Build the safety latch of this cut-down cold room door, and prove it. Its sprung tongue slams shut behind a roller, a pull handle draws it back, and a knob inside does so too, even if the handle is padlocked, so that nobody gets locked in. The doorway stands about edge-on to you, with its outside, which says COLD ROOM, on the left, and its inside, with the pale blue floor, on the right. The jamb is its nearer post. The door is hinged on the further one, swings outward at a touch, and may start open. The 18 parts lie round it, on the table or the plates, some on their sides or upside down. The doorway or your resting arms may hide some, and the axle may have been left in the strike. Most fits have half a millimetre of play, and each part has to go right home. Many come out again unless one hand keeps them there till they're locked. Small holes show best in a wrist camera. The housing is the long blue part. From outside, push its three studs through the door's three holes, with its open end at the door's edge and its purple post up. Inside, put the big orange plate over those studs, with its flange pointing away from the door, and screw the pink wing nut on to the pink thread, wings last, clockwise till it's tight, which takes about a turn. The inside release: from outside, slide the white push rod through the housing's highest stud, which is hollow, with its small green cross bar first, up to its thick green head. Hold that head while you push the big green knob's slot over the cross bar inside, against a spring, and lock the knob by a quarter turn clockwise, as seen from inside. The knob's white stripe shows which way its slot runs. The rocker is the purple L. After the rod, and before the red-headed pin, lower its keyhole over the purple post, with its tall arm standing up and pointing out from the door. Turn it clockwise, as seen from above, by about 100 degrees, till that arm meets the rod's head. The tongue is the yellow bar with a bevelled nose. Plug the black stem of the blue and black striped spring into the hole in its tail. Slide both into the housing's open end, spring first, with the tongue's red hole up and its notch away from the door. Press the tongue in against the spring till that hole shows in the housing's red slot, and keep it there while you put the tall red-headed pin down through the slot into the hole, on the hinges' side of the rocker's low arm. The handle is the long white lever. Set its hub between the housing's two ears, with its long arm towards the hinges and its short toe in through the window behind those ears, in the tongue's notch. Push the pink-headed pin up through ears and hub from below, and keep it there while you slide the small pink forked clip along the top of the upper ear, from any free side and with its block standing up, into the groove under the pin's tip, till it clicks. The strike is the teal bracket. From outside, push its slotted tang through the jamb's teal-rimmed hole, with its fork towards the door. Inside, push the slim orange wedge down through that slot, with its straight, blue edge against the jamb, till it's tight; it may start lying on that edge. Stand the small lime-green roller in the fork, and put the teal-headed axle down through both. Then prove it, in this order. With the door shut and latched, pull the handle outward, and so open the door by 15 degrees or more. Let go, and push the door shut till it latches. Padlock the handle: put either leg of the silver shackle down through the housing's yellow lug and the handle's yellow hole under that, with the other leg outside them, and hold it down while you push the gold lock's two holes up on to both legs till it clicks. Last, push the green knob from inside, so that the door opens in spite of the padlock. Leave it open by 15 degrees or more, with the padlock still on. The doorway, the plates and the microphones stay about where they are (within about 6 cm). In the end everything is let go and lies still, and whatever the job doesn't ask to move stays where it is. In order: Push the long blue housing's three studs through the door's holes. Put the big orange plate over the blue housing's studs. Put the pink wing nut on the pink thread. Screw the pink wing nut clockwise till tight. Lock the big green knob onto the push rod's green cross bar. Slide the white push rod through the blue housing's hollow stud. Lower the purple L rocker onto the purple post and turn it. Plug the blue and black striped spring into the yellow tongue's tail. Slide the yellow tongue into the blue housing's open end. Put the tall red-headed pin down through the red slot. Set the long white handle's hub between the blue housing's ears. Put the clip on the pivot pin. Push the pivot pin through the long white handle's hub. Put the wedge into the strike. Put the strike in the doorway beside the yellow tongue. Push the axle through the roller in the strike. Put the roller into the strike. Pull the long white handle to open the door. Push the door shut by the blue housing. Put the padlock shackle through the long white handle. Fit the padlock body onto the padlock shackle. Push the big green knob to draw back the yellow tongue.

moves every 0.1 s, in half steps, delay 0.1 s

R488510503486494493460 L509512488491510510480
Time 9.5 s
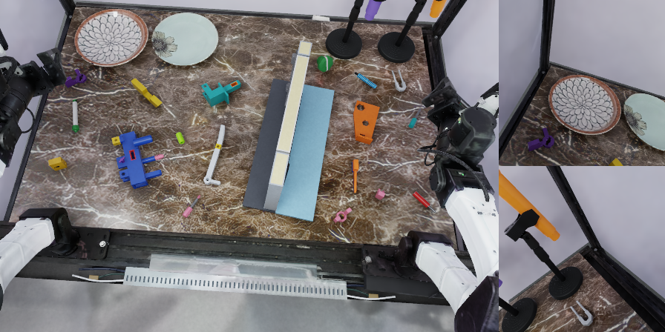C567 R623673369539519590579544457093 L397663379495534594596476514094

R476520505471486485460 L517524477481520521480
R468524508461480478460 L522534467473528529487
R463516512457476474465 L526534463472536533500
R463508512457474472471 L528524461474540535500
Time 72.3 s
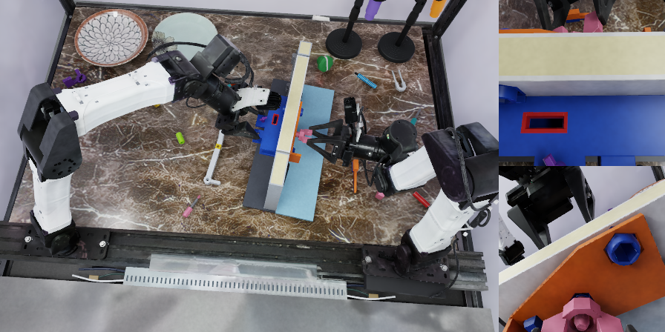C567 R541694352402499521517558579047 L514693355569571486479500402059

R492504494327494535490
R492504492329494534490
R494502492329494534490
R494502492331494534490
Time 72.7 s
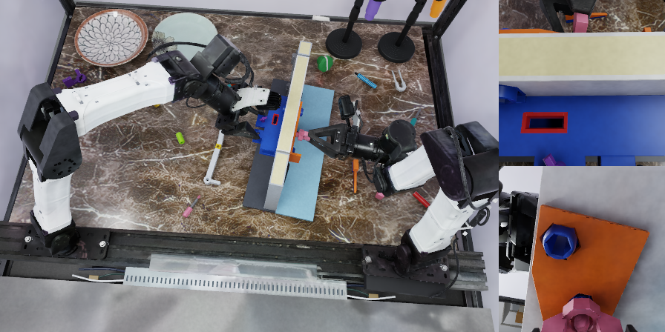C567 R540695352403499523503599515047 L514693355569571486479500402059

R494500492375494524490
R494500494421496516490
R496498494458496508490
R496498494476496505490
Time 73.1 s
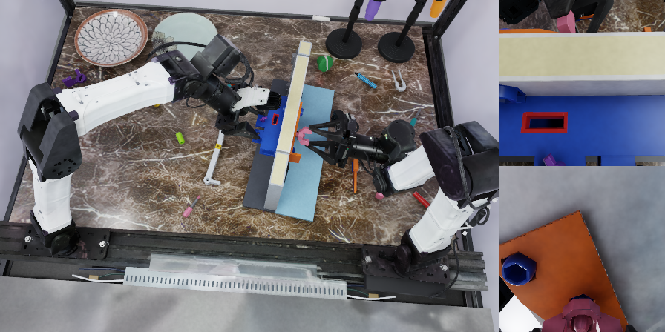C567 R540695352403500523491591460047 L514693355569570486479500402059

R496498492486496503490
R496498494492496502490
R496498494
R496498494
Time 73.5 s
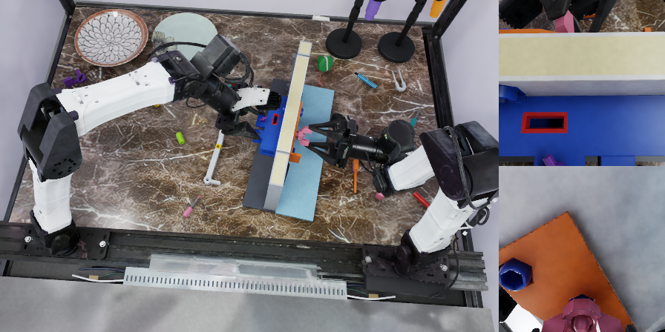C567 R540695352403501523490588453047 L514693355569570486479500402059

R496498494
R496498494
R496498494
R496498496
R498498496
R500498500502500500490
R504500504
R504500504500502500518
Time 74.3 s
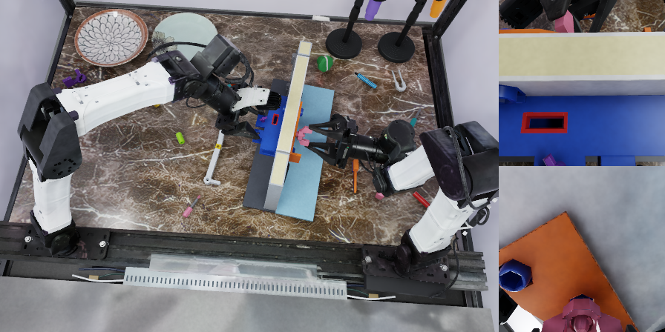C567 R540695352403501523489587452047 L514693355569570486479500402059

R504500504500500500518
R504500504500502500514
R508500506
R510502507
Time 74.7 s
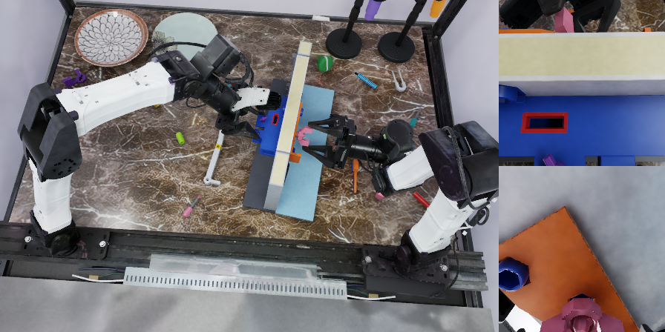C567 R539695352402500521490587452063 L514693355569570486479500402059

R510502507
R510502507
R510502506
R508502504544502490500
R506502504587502482500
R504502502627502472500
R502502500649502467500
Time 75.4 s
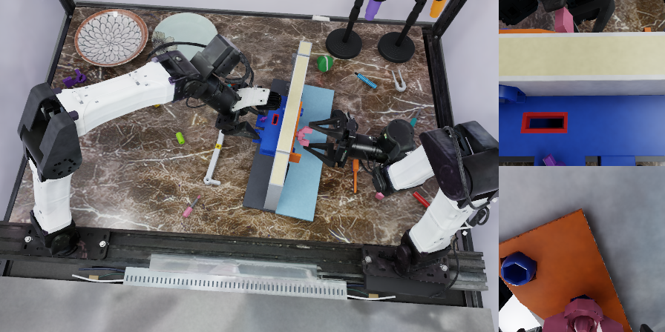C567 R540695352402500522493595469063 L514693355569570486479500402059

R502502500659502466500
R502500500664500464500
R502500500668500464500
R502500500670500464500
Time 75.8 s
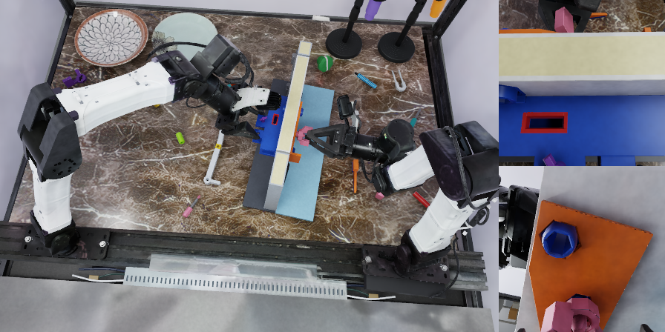C567 R540695352402500522508592538063 L514693355569570486479500402059

R502498500670500464500
R502498500670500464500
R502498500670500464500
R502498500670500464500
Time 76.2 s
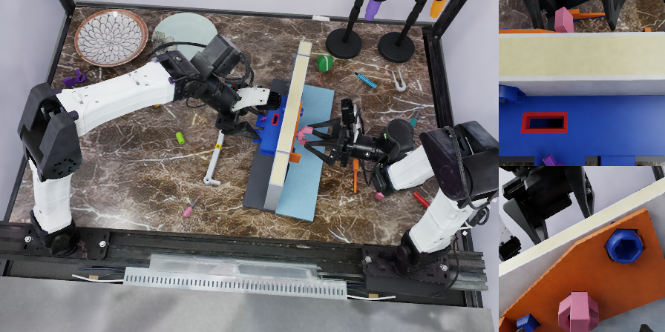C567 R540695352402500521519538590063 L514693355569570486479500402059

R502496500670500464500
R502496500670500464500
R502496500670500464500
R502496500668500464500
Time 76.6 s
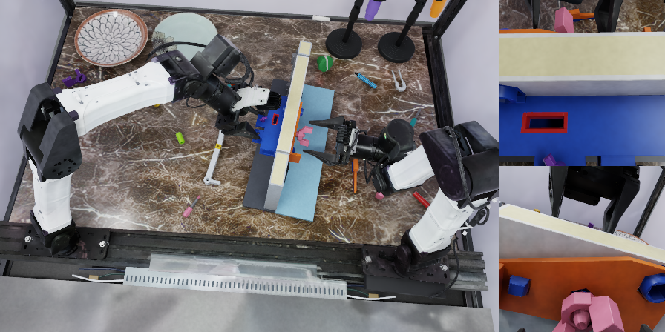C567 R540695352402500520518461590063 L514693355569570486479500402059

R502496500625500474500
R502496500579500484500
R502496498542500492500
R502496498524500495500
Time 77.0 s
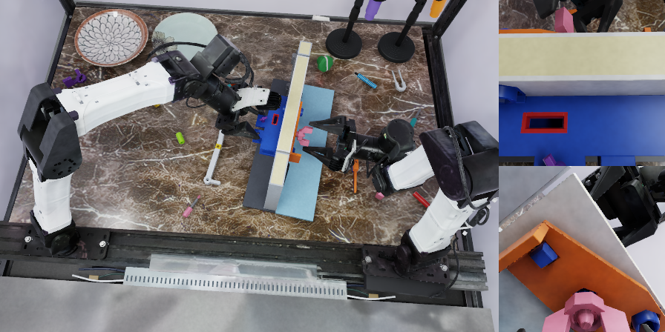C567 R540695352402501520511417555063 L514693355569570486479500402059

R502496498514500497500
R502496498510500498500
R502496498504500500472
R502498498502500500472
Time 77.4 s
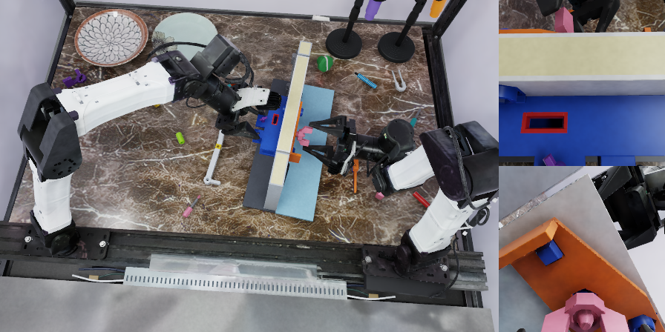C567 R540695352402501520509413548058 L514693355569570486479500402059

R502500498498500500482
R502502498498500500489
R502502498498500500489
R500502498498500500489
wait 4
R494502498
R488502499
R488502499
R490502500452500510490
R490502500409498519490
